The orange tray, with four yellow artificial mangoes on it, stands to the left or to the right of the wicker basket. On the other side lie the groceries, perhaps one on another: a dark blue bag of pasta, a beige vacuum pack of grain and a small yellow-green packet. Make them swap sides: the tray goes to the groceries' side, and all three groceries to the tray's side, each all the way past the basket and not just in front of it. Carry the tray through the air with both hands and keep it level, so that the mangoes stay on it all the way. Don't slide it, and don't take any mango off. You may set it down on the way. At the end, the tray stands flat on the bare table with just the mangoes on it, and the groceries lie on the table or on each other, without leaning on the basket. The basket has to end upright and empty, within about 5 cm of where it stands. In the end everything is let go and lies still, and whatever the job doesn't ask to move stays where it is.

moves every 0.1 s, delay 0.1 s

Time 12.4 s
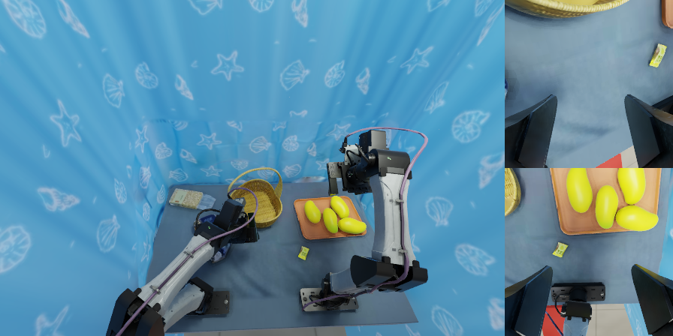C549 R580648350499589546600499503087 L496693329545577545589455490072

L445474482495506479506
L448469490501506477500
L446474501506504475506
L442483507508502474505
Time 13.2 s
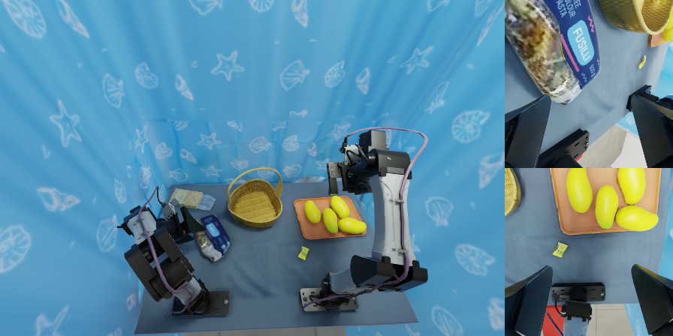C549 R580648350499589546600499503087 L446697334564562546563424514085

L489508505500497479500
L499510503496496478500
L505505500495496480500
L506500500495495482500
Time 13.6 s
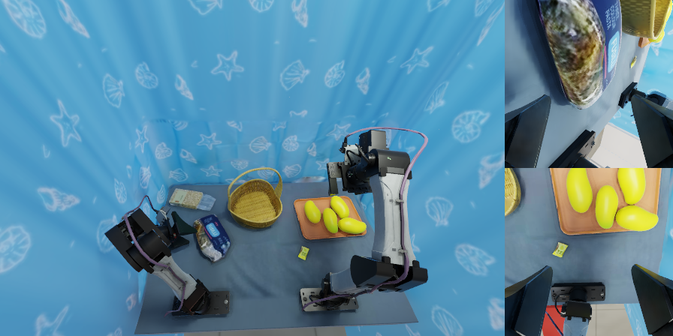C549 R580648350499589546600499503087 L441708335573552544549415519085

L504489502499495487500
L502482504501495491500
L502478504502495493500
L502478504502495493500
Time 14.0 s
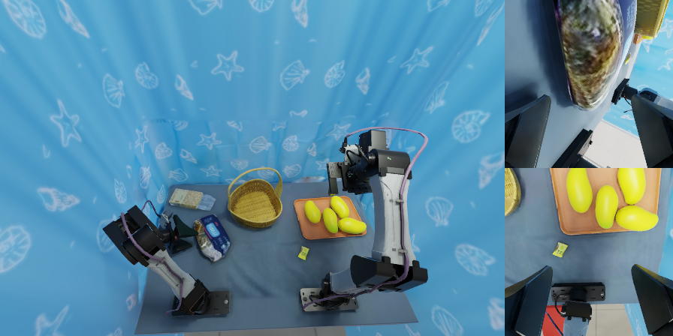C549 R580648350499589546600499503087 L442712334577549541543413523085

L502478504501495493500
L502478504501495493500
L502479503501496493500
L503483501500497494500
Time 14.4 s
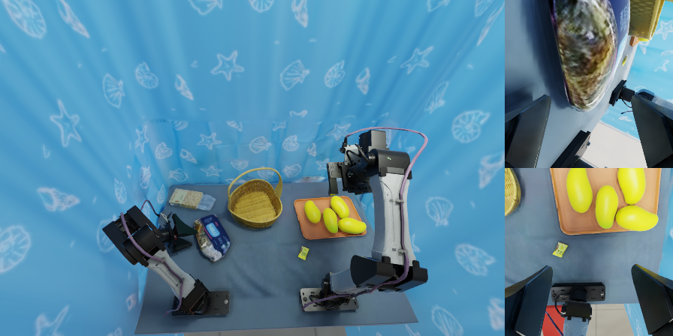C549 R580648350499589546600499503087 L441710335577547544541412522085

L504487500500498496500
L503492499
L501495499
L500498499
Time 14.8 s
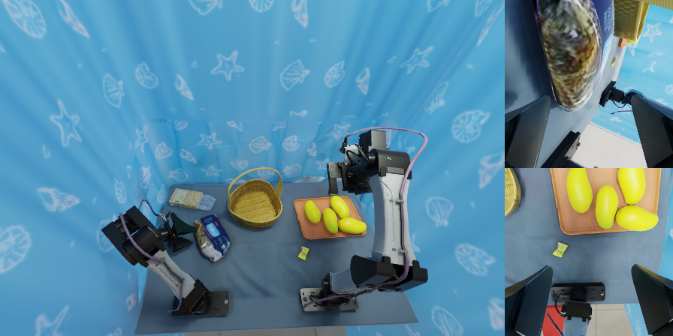C549 R580648350499589546600499503087 L442707335578543546536410524085

L500500499
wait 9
L499509501502500501500
L499516503504501502500
L502523506505500499500
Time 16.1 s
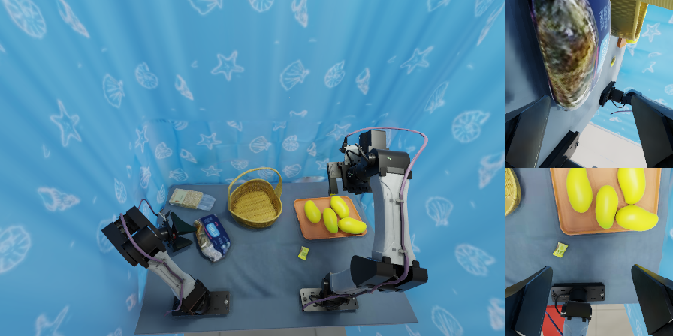C549 R580648350499589546600499503087 L442706335578543546536410523085

L506527509505500497500
L513525512504499493500
L518521514503499492500
L522514516503500493500
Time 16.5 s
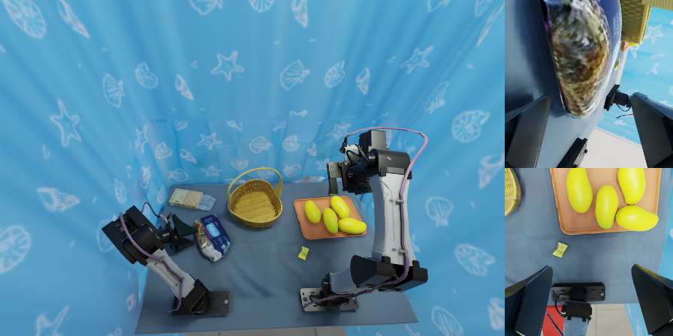C549 R580648350499589546600499503087 L443711336578540548535408519085

L523510517501500494500
L521508513499499494500
L518506510499499495500
L511506506499499496490
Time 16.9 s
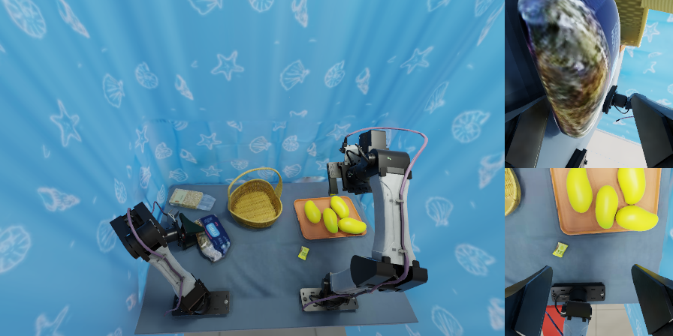C549 R580648350499589546600499503087 L450713339580536547532407517085

L505507504500500497490
L501510503500500498470
L500513501499499497476
L500512501498499496460
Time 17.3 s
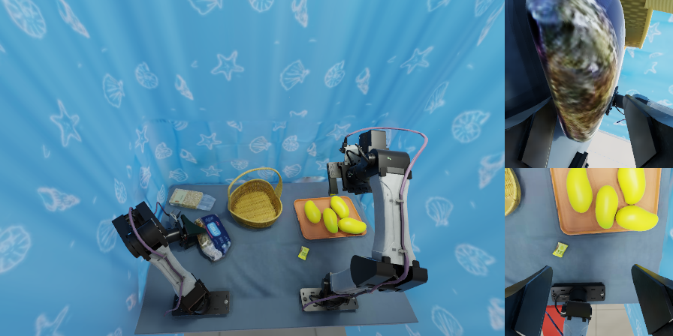C549 R580648350499589546600499503087 L450715340580537547533407517061

L502510501498499495460
L502508501498499495460
L502505501498499495460
L502505502498499495460
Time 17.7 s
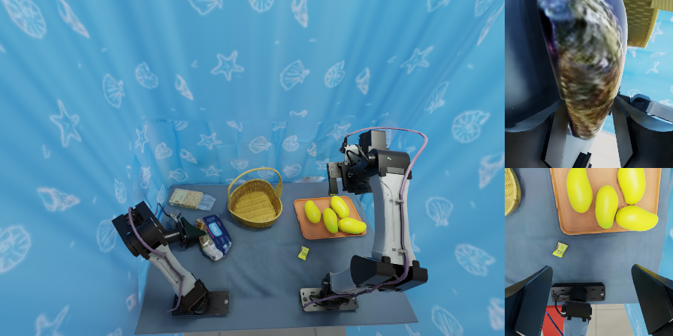C549 R580648350499589546600499503087 L450716340580537547533407517043

L503505502498499495460
L502504501498499496460
L501503501498500498490
L500502500
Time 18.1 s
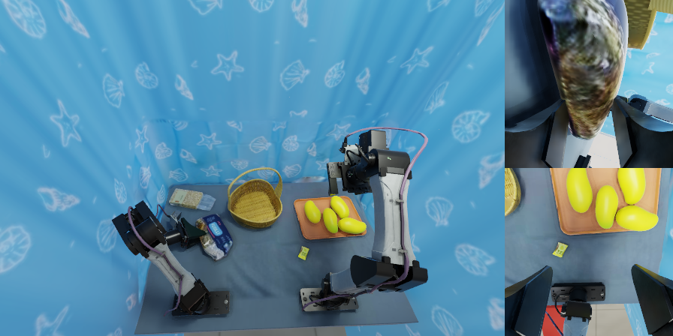C549 R580648350499589546600499503087 L451717340581533548529406516043

L500502500497500500490
L500502499497500500490
L500502499497500500490
hold
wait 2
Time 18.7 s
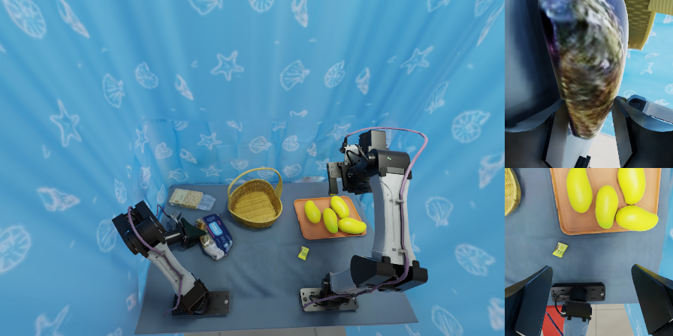C549 R580648350499589546600499503087 L451717340581533549529406516043

L500502499
L500502499
L499502499
L499502499
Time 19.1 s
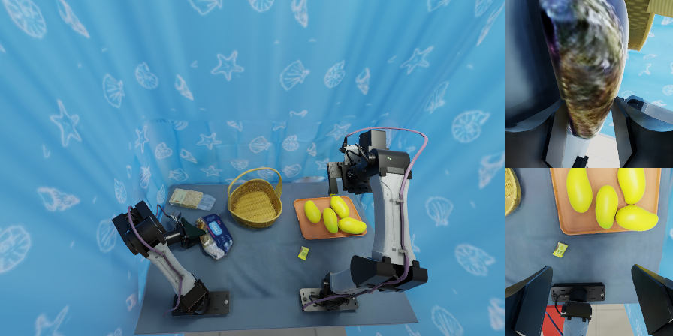C549 R580648350499589546600499503087 L451717340581533549528405517043

L499502499
L500494500500500499490
L501487502500499498490
L500478504500498497490
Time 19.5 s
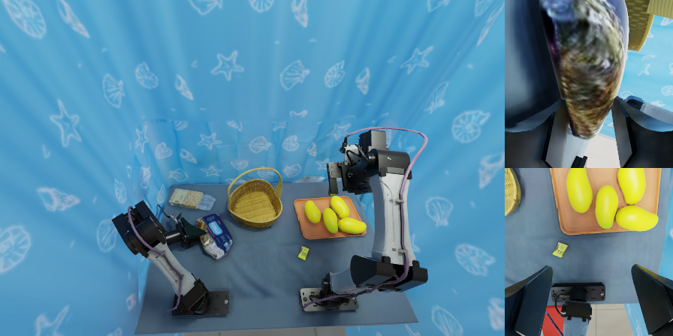C549 R580648350499589546600499503087 L451717340581533549527406518043

L499470505501498496490
L500464503501498496490
L502459502502498496490
L505451499503498496490
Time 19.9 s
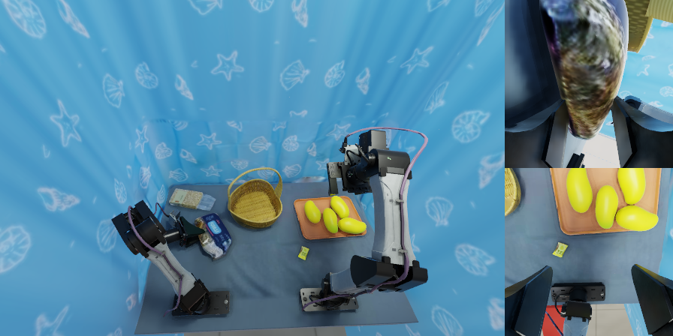C549 R580648350499589546600499503087 L449716341581535547529406521043

L506443497504497494490
L506443500507496494490
L505447503509495493490
L505455504510495493490
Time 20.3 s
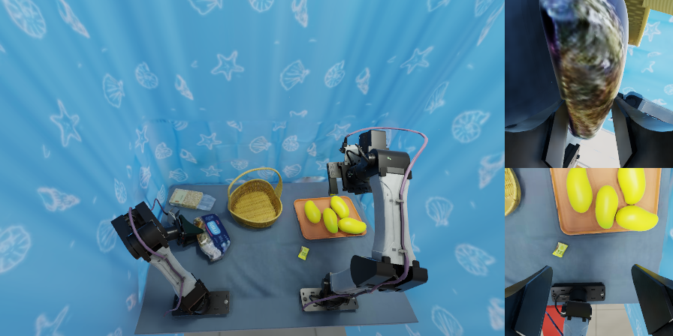C549 R580648350499589546600499503087 L449711339580540544534409523043

L505460505509495492490
L505462505509495492490
L505462506510495492490
L505462506510495492490
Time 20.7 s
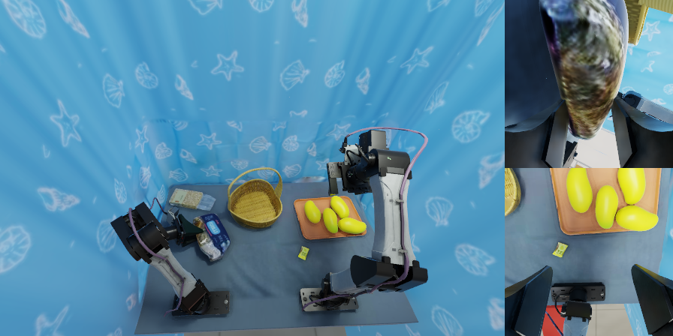C549 R580648350499589546600499503087 L449710339580541543534409524043

L505462506510495492490
L505464507510494492490
L506469507508494491490
L506475507506495490490
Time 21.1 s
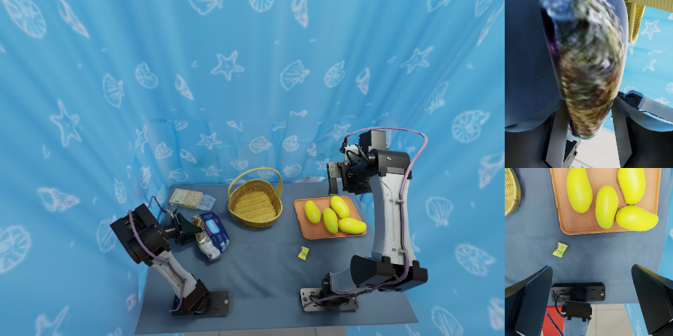C549 R580648350499589546600499503087 L449706339580540545535408519043

L506482506503495490490
L504487505502496492490
L502492505501497494490
L501496504501498496490
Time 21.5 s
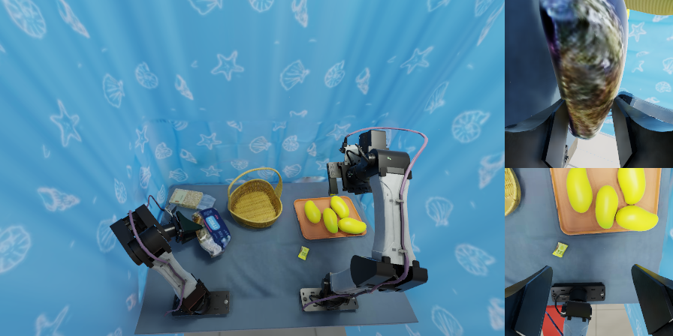C549 R580648350499589546600499503087 L450701340581533549529406517043

L500499502
L500502501
L500503500
L500503500
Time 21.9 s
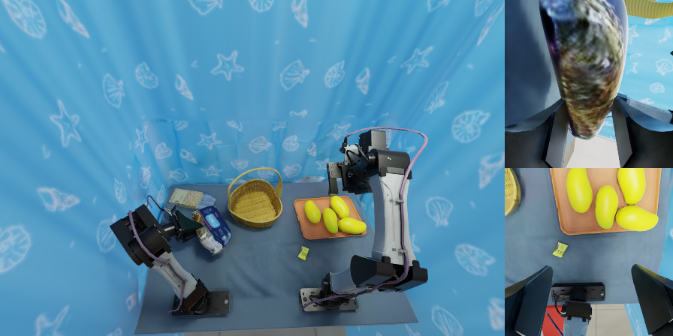C549 R580648350499589546600499503087 L450699340581531551526405516043

L500503500
L500503500
L500503500
L500503500
L500503500
L500503500
L500503500
L499502500
